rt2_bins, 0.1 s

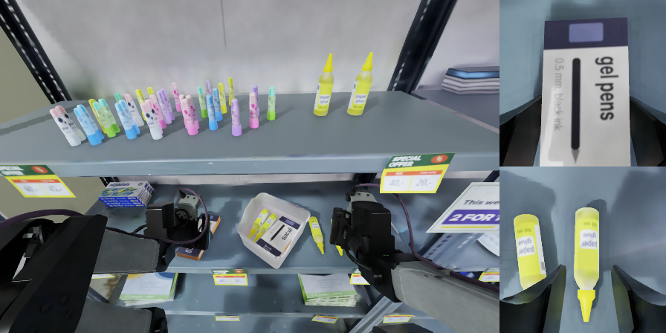R 292 -232 64, 87 -14 -47, -16 -99 1, 44. L 304 218 22, 82 -22 -53, -24 -97 4, 75. Camera -84 10 557, 82 7 -57, 6 -100 -3

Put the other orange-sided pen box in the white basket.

0 128 128 128 128 128 128 126 122 127 131 126 133 128 74
